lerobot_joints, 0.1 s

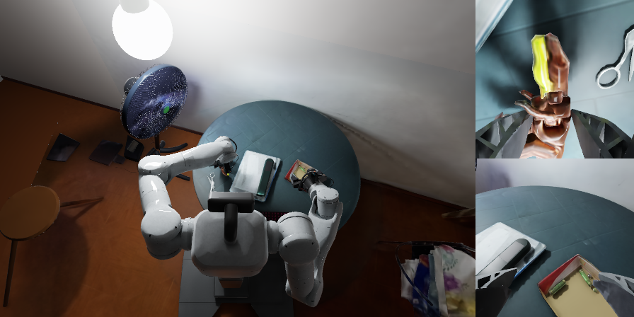R joints -118 -78 125 -134 -2 48 48, 359 -312 176, 79 20 -58, 26 -96 3, 79. L joints 21 -66 4 -82 35 0 -76, 466 66 40, 23 11 -97, -43 90 0, 37. Camera -191 -12 1305, 48 0 -88, 3 -100 2
{"right_j1.pos": -117.7, "right_j2.pos": -78.5, "right_j3.pos": 125.0, "right_j4.pos": -134.4, "right_j5.pos": -2.0, "right_j6.pos": 48.2, "right_j7.pos": 48.4, "right_grip.pos": 100, "left_j1.pos": 21.0, "left_j2.pos": -66.1, "left_j3.pos": 3.7, "left_j4.pos": -82.5, "left_j5.pos": 34.6, "left_j6.pos": 0.3, "left_j7.pos": -75.6, "left_grip.pos": 47}

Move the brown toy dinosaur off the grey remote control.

{"right_j1.pos": -117.7, "right_j2.pos": -78.5, "right_j3.pos": 125.0, "right_j4.pos": -134.4, "right_j5.pos": -2.0, "right_j6.pos": 48.2, "right_j7.pos": 48.4, "right_grip.pos": 100, "left_j1.pos": 20.8, "left_j2.pos": -66.0, "left_j3.pos": 4.0, "left_j4.pos": -82.0, "left_j5.pos": 34.3, "left_j6.pos": 0.6, "left_j7.pos": -75.4, "left_grip.pos": 0}
